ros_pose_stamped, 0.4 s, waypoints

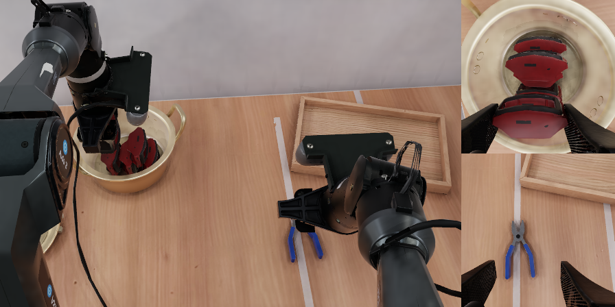R 227 -178 103, 44 2 -90, -1 -100 -3, 66. L 402 144 90, 9 -2 -100, -100 1 -9, 62. Camera -133 -22 713, 61 -3 -79, -5 -100 0
right_pose: {position: {x: 0.2269, y: -0.1775, z: 0.1028}, orientation: {x: -0.974, y: 0.008, z: -0.226, w: 0.011}}
right_gripper: {position: 0.0657}
left_pose: {position: {x: 0.4021, y: 0.1443, z: 0.0904}, orientation: {x: -0.702, y: 0.710, z: -0.041, w: 0.025}}
left_gripper: {position: 0.0623}

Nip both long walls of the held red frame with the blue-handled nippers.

right_pose: {position: {x: 0.2270, y: -0.1775, z: 0.1028}, orientation: {x: -0.974, y: 0.008, z: -0.226, w: 0.011}}
right_gripper: {position: 0.0658}
left_pose: {position: {x: 0.4018, y: 0.1436, z: 0.0553}, orientation: {x: -0.702, y: 0.712, z: -0.010, w: -0.002}}
left_gripper: {position: 0.0547}
